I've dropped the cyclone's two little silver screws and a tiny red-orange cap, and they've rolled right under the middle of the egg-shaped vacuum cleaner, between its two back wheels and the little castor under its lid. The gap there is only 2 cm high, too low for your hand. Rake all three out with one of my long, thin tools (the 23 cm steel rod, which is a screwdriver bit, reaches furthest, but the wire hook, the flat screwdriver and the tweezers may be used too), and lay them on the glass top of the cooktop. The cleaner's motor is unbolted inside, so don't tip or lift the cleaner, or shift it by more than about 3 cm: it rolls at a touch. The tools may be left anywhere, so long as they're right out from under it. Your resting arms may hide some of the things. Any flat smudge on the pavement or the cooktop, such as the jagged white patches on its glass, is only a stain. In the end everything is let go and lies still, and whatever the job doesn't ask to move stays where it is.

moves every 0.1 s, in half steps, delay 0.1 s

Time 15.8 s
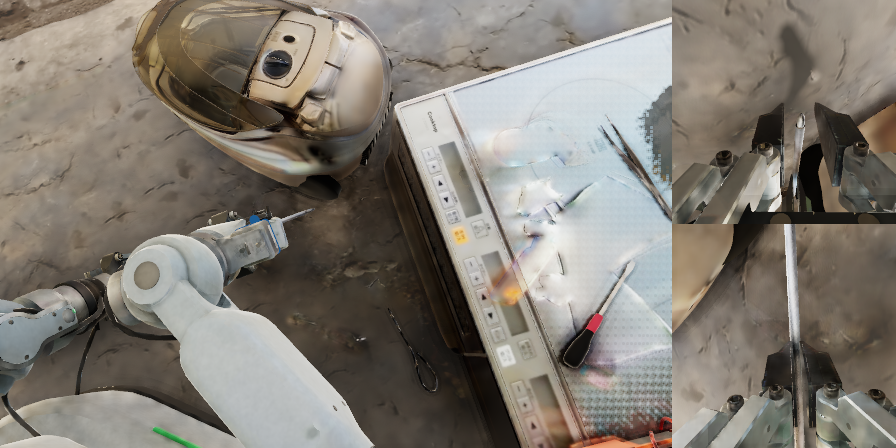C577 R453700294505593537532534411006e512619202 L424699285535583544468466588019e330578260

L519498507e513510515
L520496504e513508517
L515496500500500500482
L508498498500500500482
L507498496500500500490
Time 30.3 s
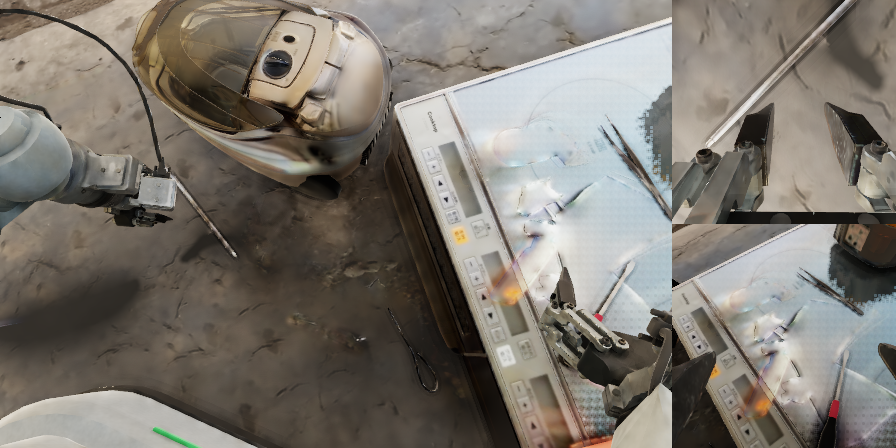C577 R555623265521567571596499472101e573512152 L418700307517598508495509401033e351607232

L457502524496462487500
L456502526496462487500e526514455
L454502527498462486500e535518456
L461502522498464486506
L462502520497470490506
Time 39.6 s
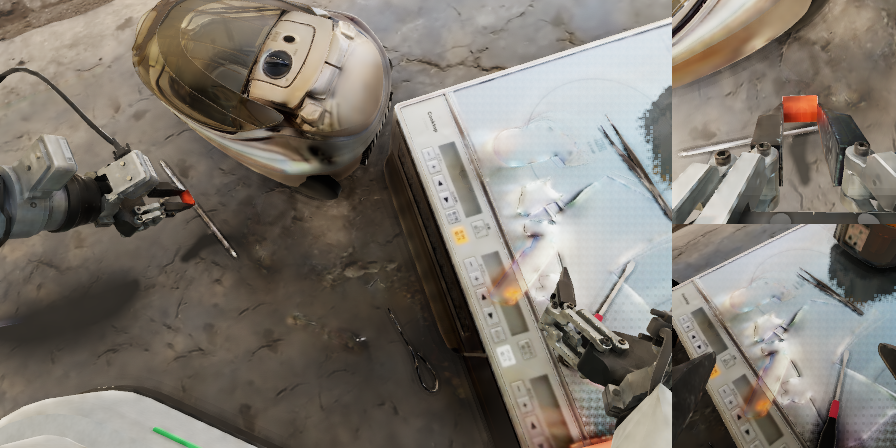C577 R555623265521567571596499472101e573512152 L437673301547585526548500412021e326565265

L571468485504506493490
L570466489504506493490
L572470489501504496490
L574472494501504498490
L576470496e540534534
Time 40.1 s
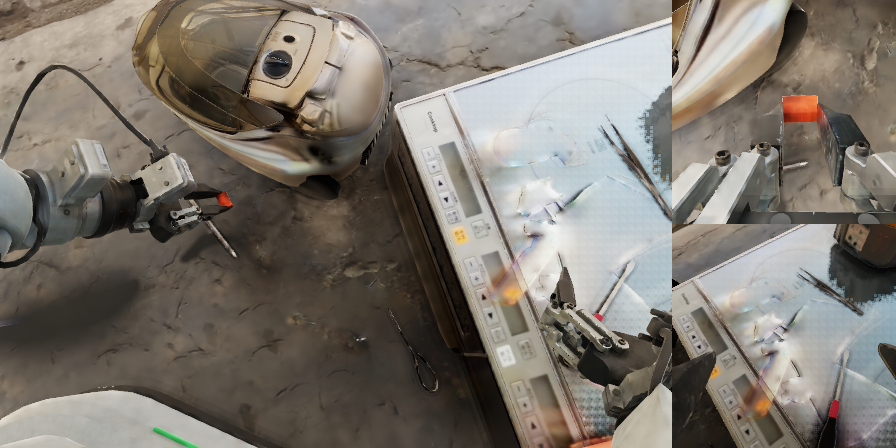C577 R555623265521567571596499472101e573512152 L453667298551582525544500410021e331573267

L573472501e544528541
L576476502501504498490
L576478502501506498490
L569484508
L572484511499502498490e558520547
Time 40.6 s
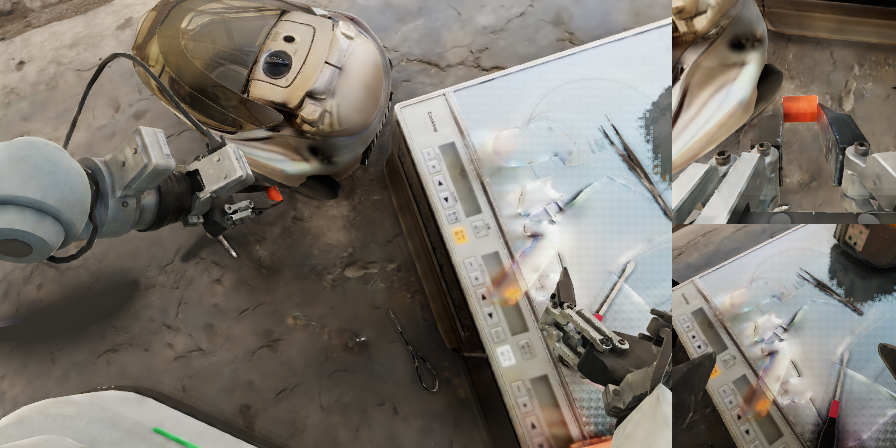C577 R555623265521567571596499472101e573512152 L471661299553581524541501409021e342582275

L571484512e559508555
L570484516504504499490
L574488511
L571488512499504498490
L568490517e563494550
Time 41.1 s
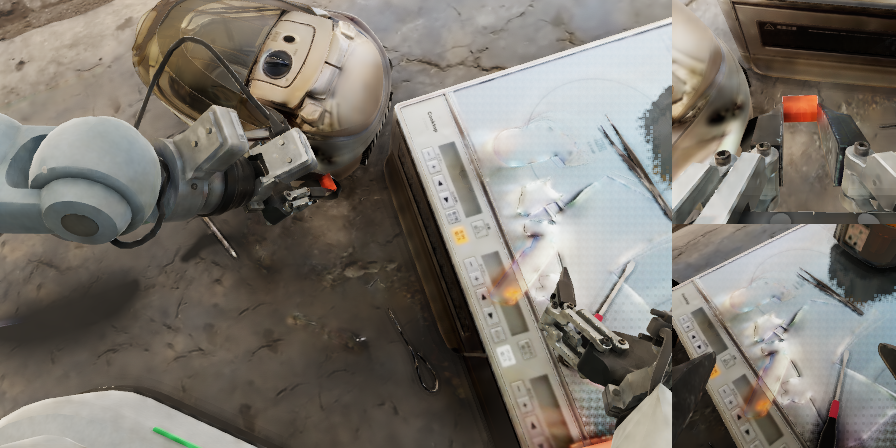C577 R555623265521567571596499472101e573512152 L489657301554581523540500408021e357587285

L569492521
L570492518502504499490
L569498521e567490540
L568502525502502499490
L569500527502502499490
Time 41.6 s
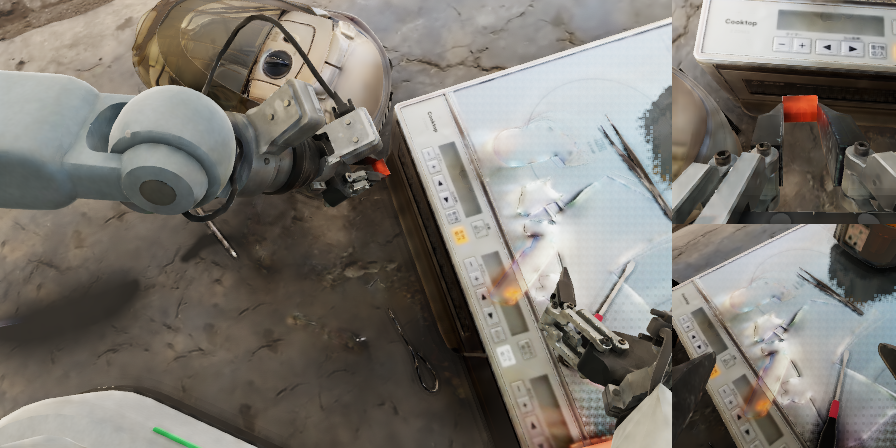C577 R555623265521567571596499472101e573512152 L506656305556580522537500407021e374586295

L567506528499504498490e565478537
L568508530e569466540
L562508538
L562512533502502499490
L561516536e566470526
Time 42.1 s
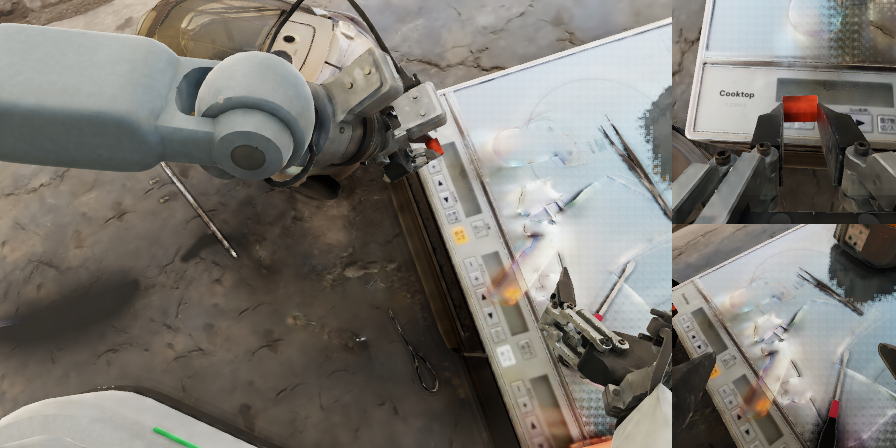C577 R555623265521567571596499472101e573512152 L522657312557579521535499406021e390582302

L558518539502502499490e567460528
L558516545
L557520543502502501490
L556520541500502500490e570472510
L539524532e555472508
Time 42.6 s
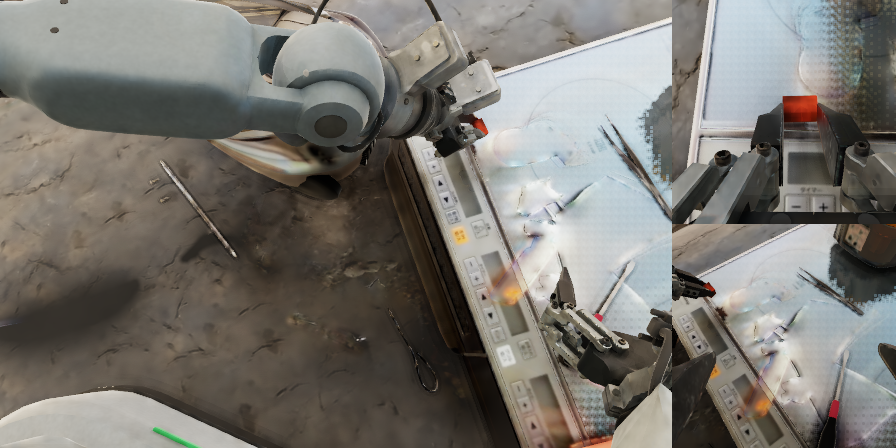C577 R555623265521567571596499472101e573512152 L539661320559579519532499405021e406577306

L521528527
L507530510
L504522501
L501512498500502500514e509492503
L503506495500502500512e507488504
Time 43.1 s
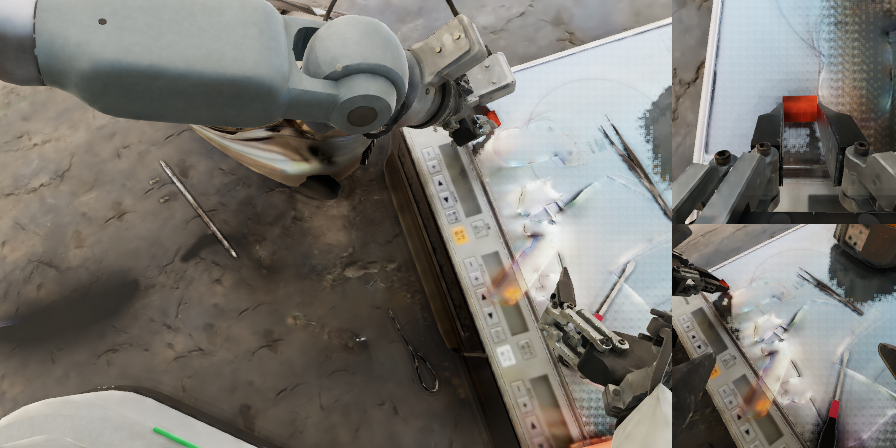C577 R555623265521567571596499472101e573512152 L541666324558579520533500405021e413574306

L504500499502502499510
L504498499
hold
hold
hold
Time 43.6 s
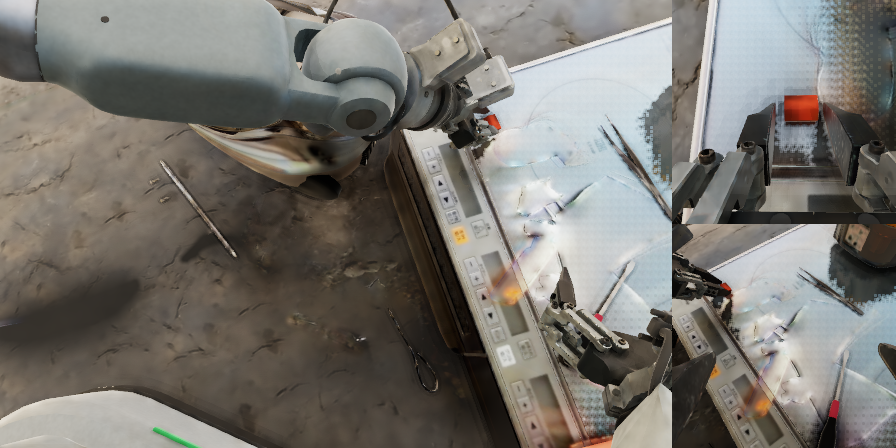C577 R555623265521567571596499472101e573512152 L541667324558579520532500405031e413573307

L499452496
L496404495
L502418499
L505466496e497478509
L496502495e501492504
L496502501
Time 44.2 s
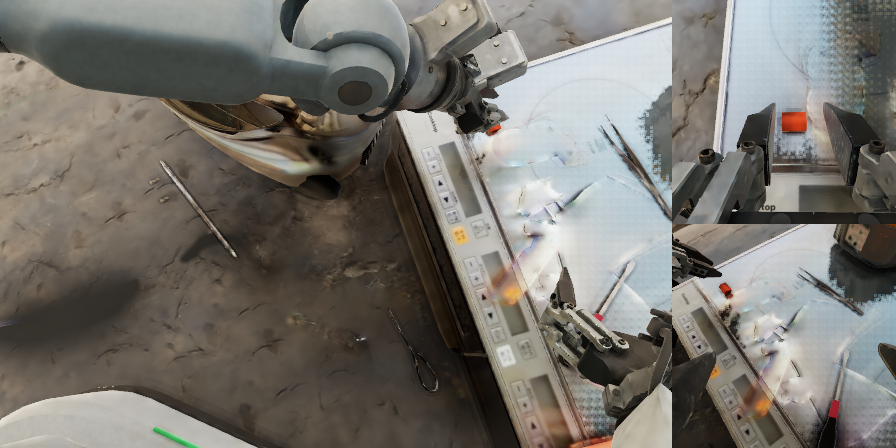C577 R555623265521567571596499472101e573512152 L541654323559578520532500405031e410568310

hold
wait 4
L474500485498498501500
L448498468
L440500455498498501500
L443498450e457478511
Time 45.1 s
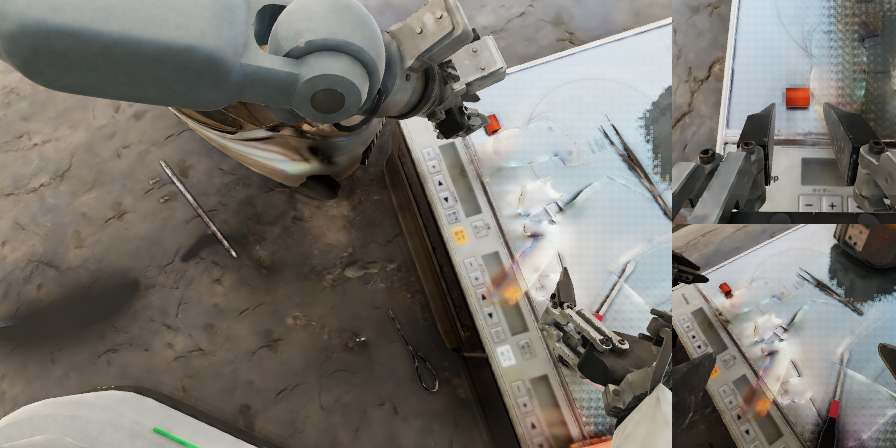C577 R555623265521567571596499472101e573512152 L534654321558579521533501406031e404567310

L443496448498498501500e460472512
L440496460
L440498455
L437500458498498501500
L438504460e456486501
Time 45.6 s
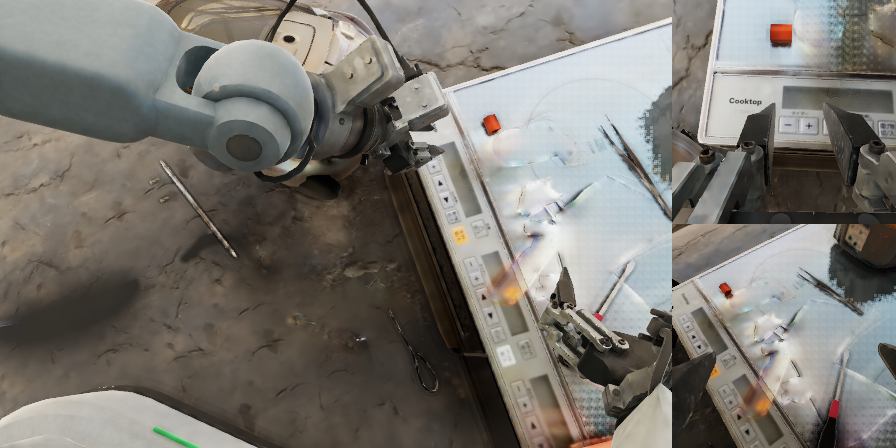C577 R555623265521567571596499472101e573512152 L517654311556579523536501407031e391564311

L438504460498498501500e456482501
L432506468
L433506472498498501500
L432510477
L430514477498498501500
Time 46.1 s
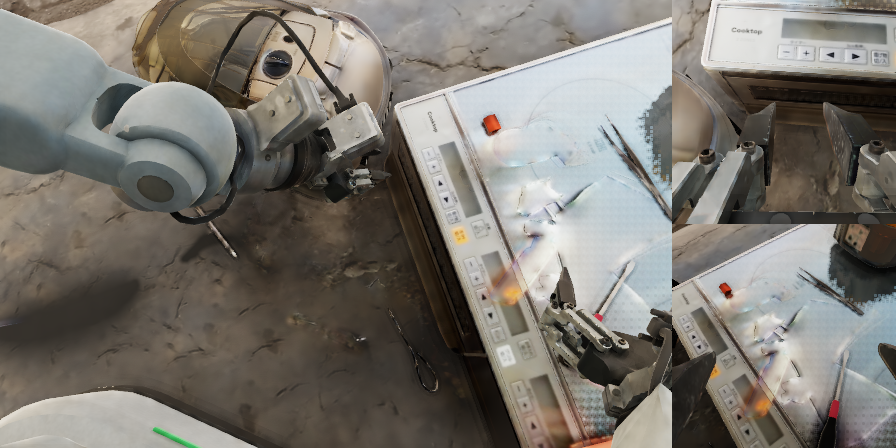C577 R555623265521567571596499472101e573512152 L503655305556580523538501407031e379561310

L431516479
L431514479499498502500
L430514482
L432514483498498501500
L430516484496496501500
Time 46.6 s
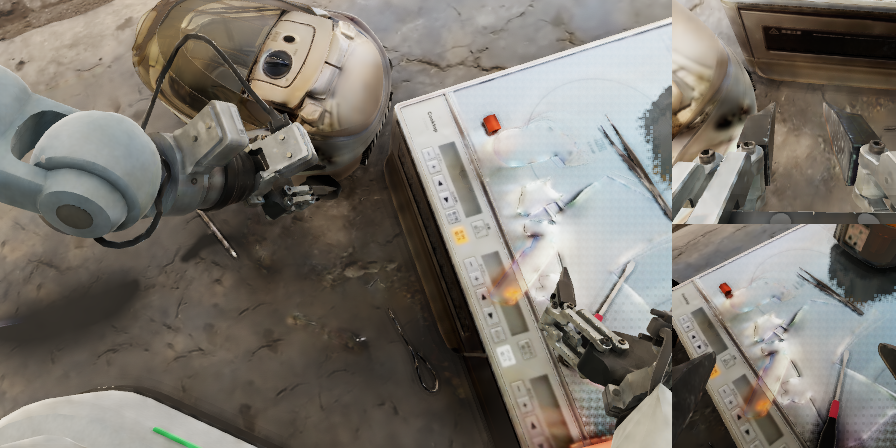C577 R555623265521567571596499472101e573512152 L485658302554580524540501408031e365559306

L430516482
L432516481
L431518485498498501495e441494464
L429520488498496501495e442494461
L432520489
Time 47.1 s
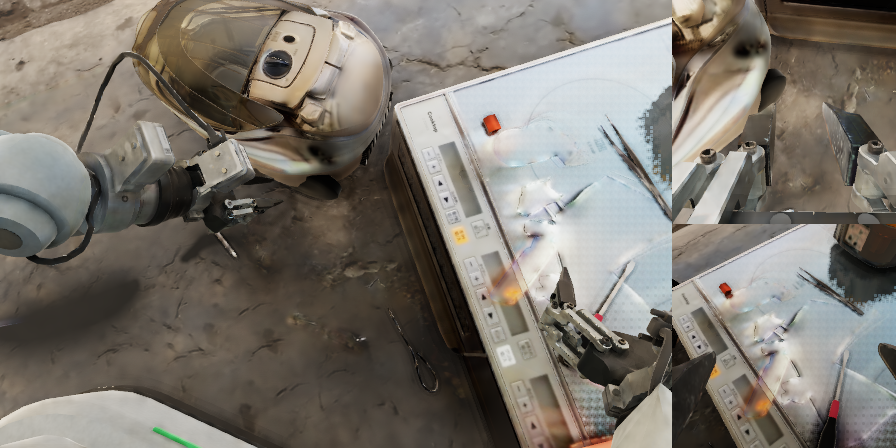C577 R555623265521567571596499472101e573512152 L468661300553581525542501409029e351556299

L433522493497496503500
L430526498
L433524499
L430530504497496503500
L428534509497494505500
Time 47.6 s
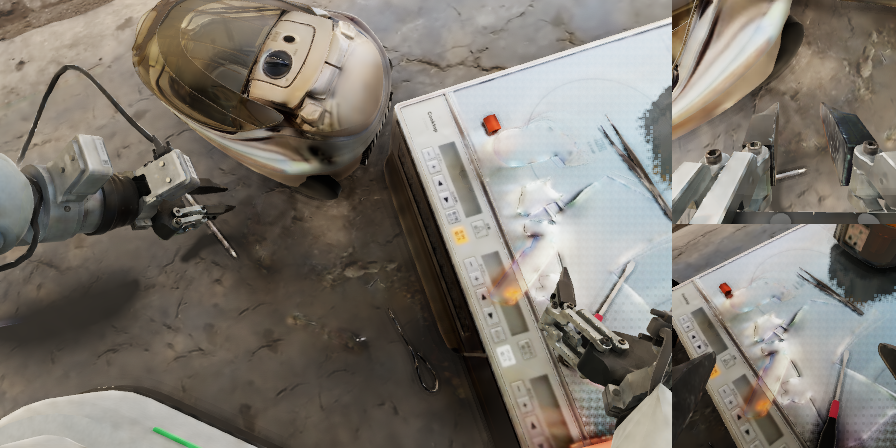C577 R555623265521567571596499472101e573512152 L451666299552582525544500410027e339552291

L433532512498496507500
L433534514496498507500
L435536520495498510500e478494477
L433536527497496509500
L439536527497496509500
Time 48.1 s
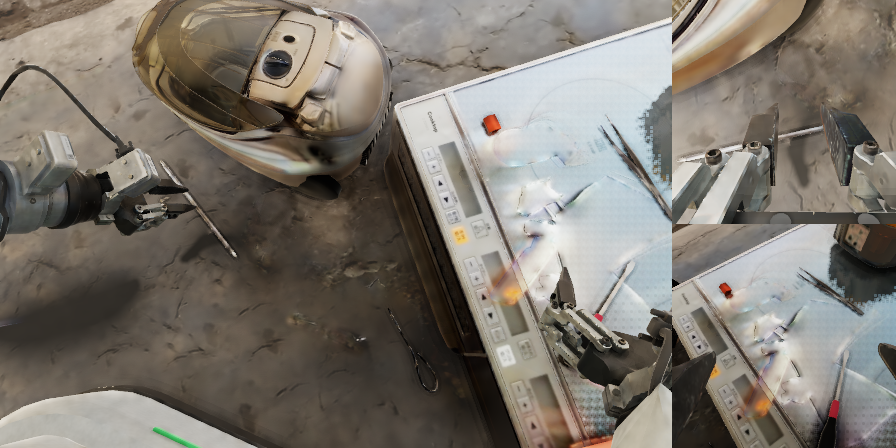C577 R555623265521567571596499472101e573512152 L435674302546586523546499411027e333549285

L437540527495496510500
L440538529495496510500
L440540535497496509500
L442542536497496509500
L442542536495496510500
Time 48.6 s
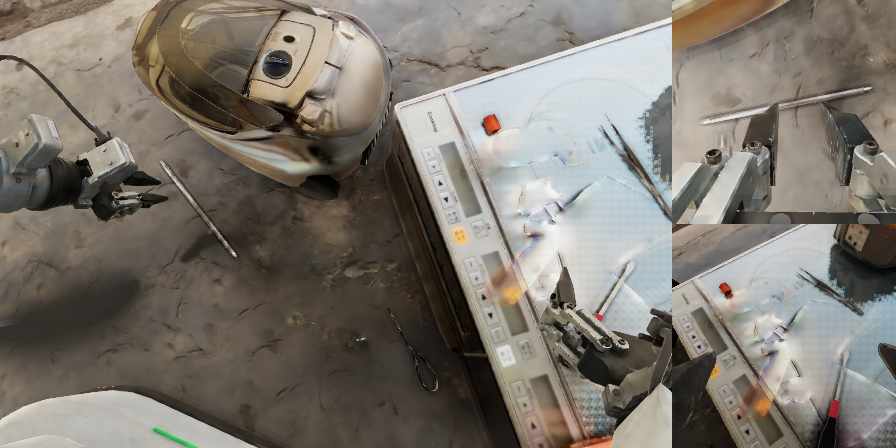C577 R555623265521567571596499472101e573512152 L421683309539590521548499412027e332548284

L445542533495498510500
L446540537497498509500
L450538534497496509500
L467526523498498507500
L474522516497498505495
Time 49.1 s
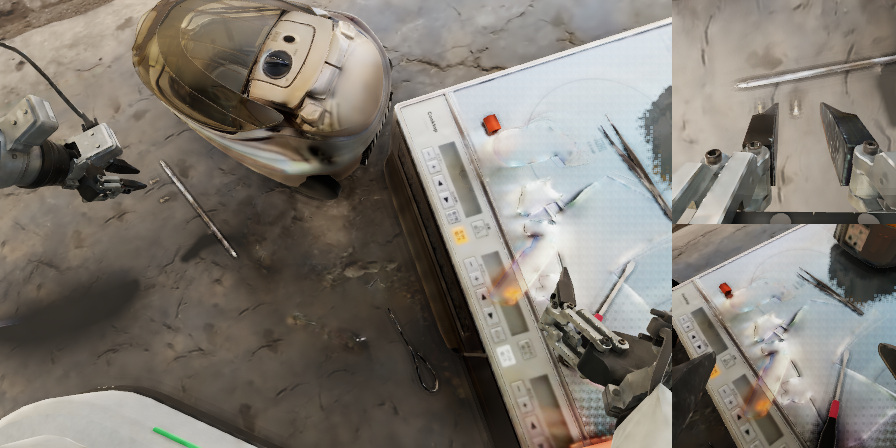C577 R555623265521567571596499472101e573512152 L409692316532593518550500414027e334549285

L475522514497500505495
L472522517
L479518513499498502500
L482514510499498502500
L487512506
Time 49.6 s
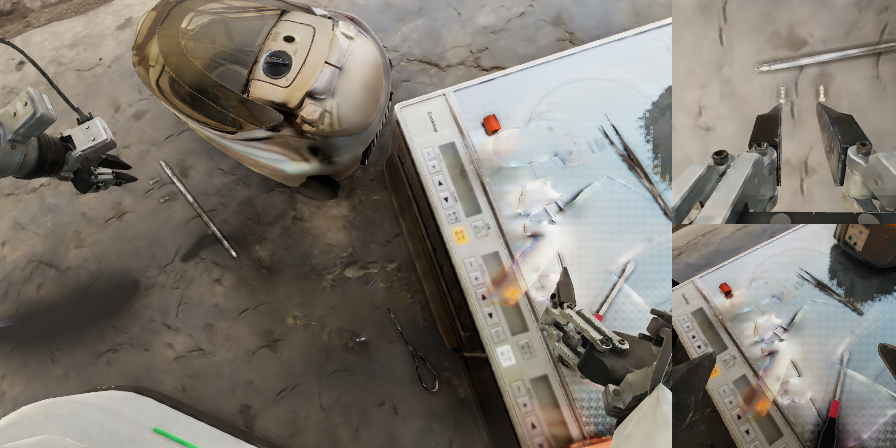C577 R555623265521567571596499472101e573512152 L403696320529594517551500414022e335550286

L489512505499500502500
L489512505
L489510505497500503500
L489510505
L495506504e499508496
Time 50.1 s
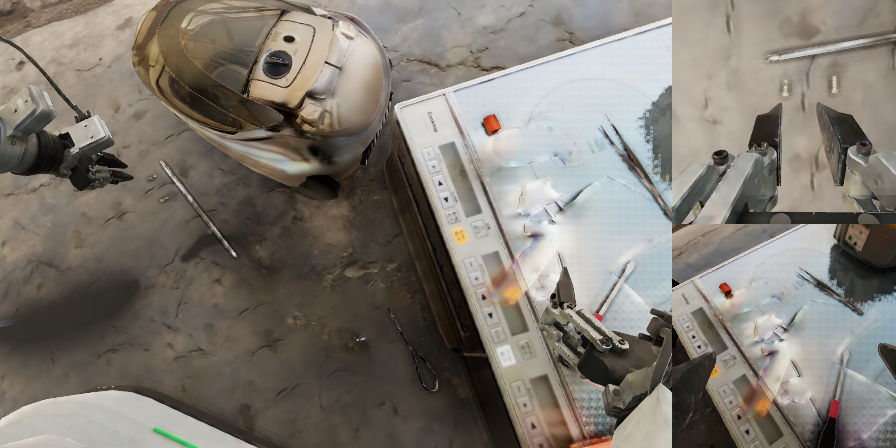C577 R555623265521567571596499472101e573512152 L401699321527595516551500414022e336551287

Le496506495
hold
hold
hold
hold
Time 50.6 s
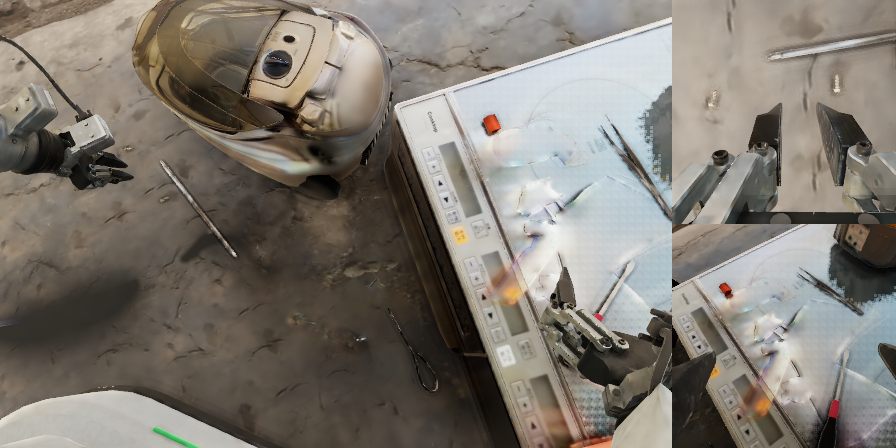C577 R555623265521567571596499472101e573512152 L400699322526595516551500414022e336552287

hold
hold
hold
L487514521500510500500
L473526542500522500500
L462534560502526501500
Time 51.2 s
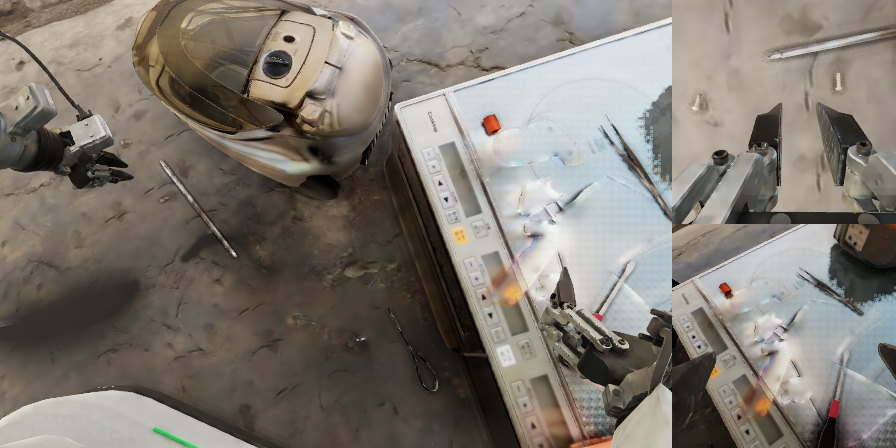C577 R555623265521567571596499472101e573512152 L399702324528595513544499410022e337553288

L459534565502524501500
L460534562502524501495
L458534563502526501495
L461534556501524502494
L460536554501522504500
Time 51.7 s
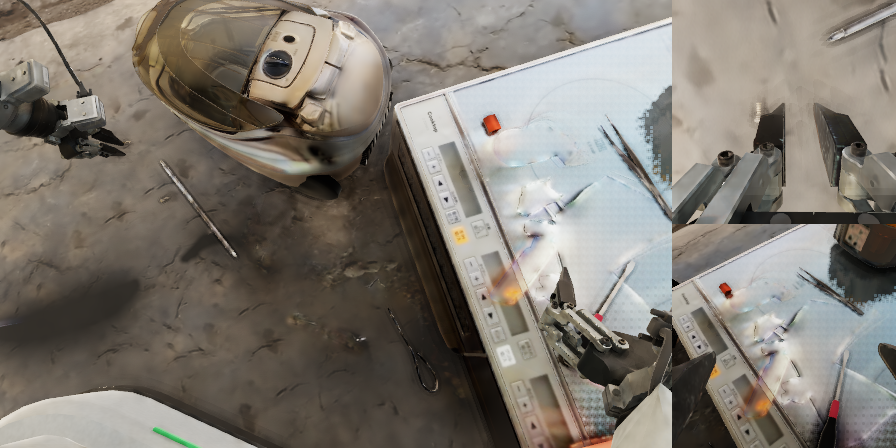C577 R555623265521567571596499472101e573512152 L392709336531595507524499403018e345558293

L473534535503514503500
L484534515
L493526498
L499516498
L502506501500498500485
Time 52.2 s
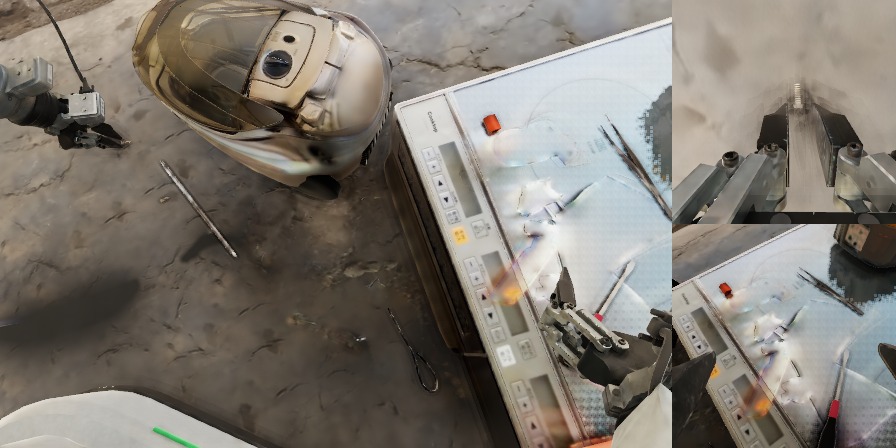C577 R555623265521567571596499472101e573512152 L387716342530595505516501401016e351565296

L504502501499498498485
L504500501499500498492
L504500501
L506500500
L506500498
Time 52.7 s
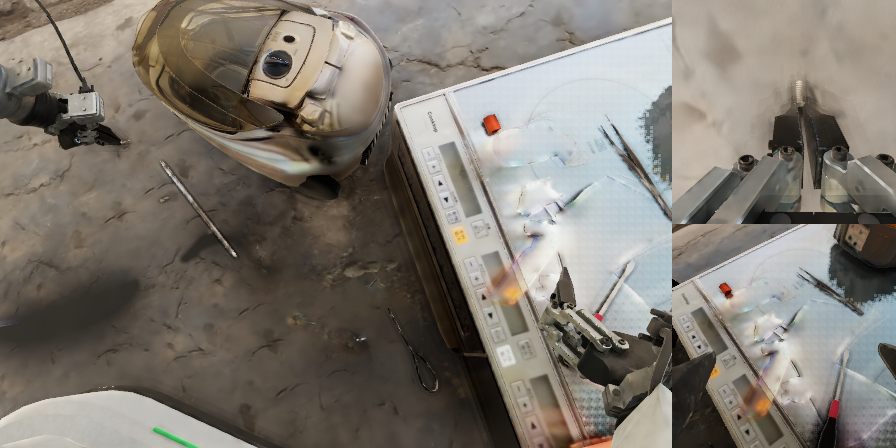C577 R555623265521567571596499472101e573512152 L387716342531595505517500401005e351565296

L504488499
L504476499
L492432502
L485396500
L494424502
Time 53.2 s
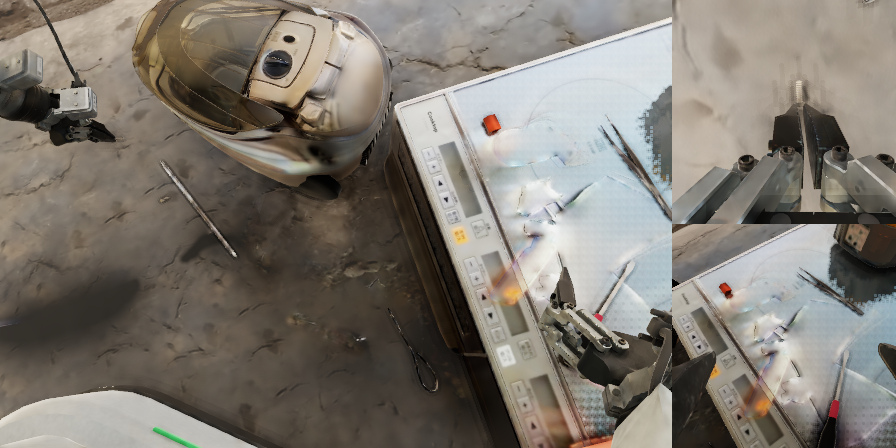C577 R555623265521567571596499472101e573512152 L385708342530595505516500401005e348560295

L511474497e481488487
L510500491e496506493
hold
hold
hold
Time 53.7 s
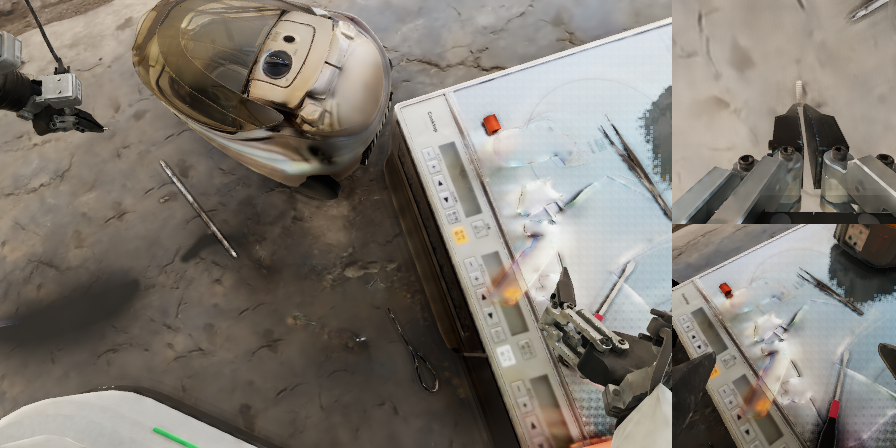C577 R555623265521567571596499472101e573512152 L386702342531595505516500401005e342554292

hold
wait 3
L517488480501496498497
L533474459503494495497
L546466446502494491497
L555464448501492489497
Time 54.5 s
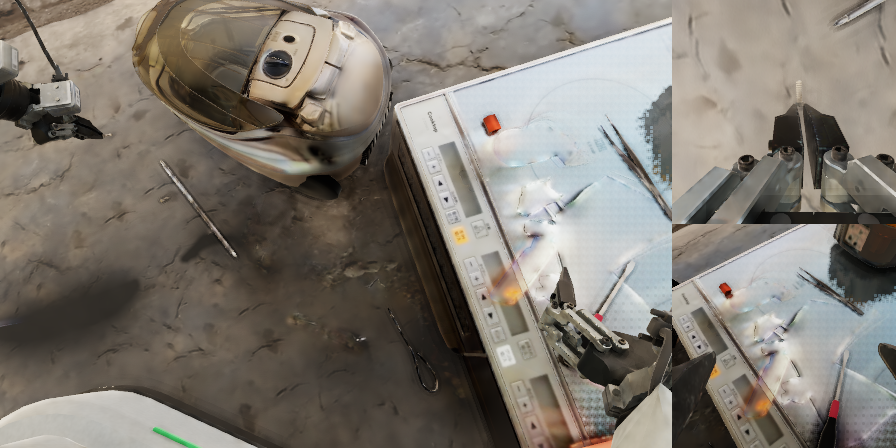C577 R555623265521567571596499472101e573512152 L388699337532594507519501402005e338551290

L553464448501492489497
L551466447502494491497
L551466447502492491497
L553464446503492489497
L551466447502492491497
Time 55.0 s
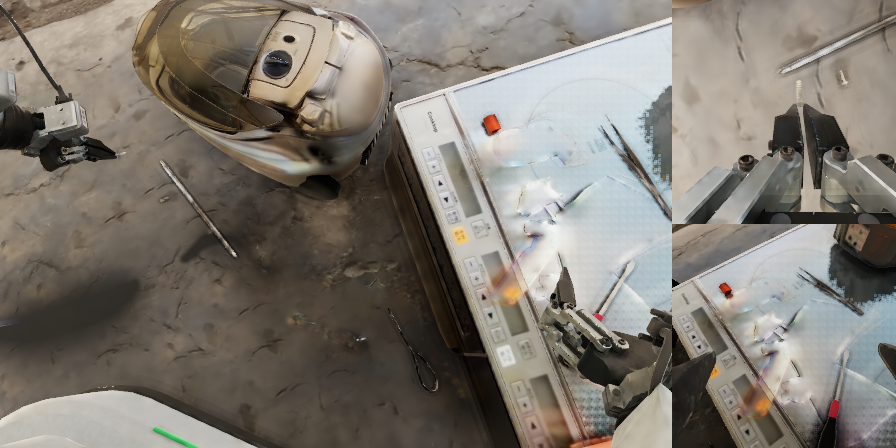C577 R555623265521567571596499472101e573512152 L399690325538592512527502404005e331547283

L548468444502492491497
L550464443502494491497
L545466442502494491497
L551468447501492489497
L553468446501490489497
